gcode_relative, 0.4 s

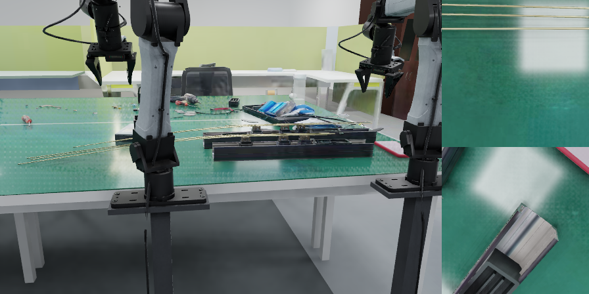R 313 -354 204, 21 -9 -97, -83 -55 -13, 74. L 246 419 253, 33 -1 -94, 0 -100 1, 72. Camera -760 284 344, 95 -14 -27, -14 -99 0

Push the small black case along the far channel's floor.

T1 G91 G1 X-45.5 Y-12.8 Z24.7 A-4.9 B-1.4 C12.0 S74.9
T2 G91 G1 X0.0 Y0.0 Z0.0 A0.0 B0.0 C0.0 S71.8
